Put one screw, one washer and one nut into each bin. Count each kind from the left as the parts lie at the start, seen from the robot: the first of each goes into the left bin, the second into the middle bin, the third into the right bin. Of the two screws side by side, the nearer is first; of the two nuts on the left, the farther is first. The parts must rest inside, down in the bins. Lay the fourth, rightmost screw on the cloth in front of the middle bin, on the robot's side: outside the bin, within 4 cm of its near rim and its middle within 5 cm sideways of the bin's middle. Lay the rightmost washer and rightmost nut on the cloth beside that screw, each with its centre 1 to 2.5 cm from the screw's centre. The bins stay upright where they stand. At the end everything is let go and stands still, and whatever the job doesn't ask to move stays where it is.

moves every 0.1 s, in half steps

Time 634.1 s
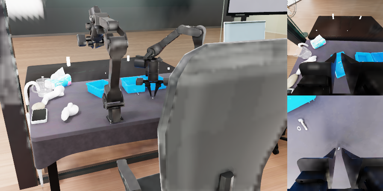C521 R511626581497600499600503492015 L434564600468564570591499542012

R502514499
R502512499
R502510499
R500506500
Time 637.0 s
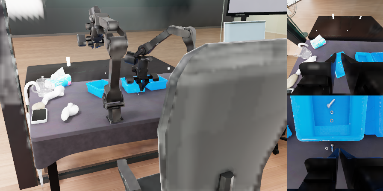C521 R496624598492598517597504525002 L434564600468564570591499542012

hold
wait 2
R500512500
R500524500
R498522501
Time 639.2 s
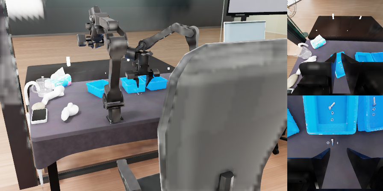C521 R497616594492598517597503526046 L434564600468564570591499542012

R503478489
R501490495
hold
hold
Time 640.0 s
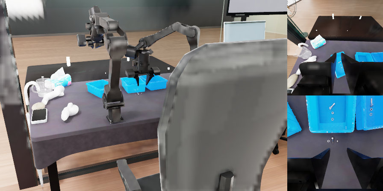C521 R497614593492598517597503526045 L434564600468564570591499542012

hold
hold
hold
hold
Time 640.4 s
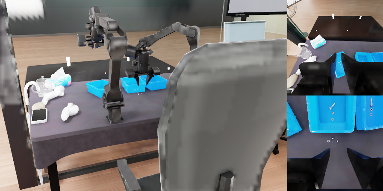C521 R497614593492598517597503526045 L434564600468564570591499542012

hold
hold
hold
hold
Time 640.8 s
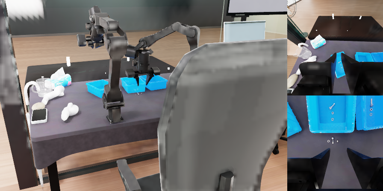C521 R497614593492598517597503526045 L434564600468564570591499542012

done
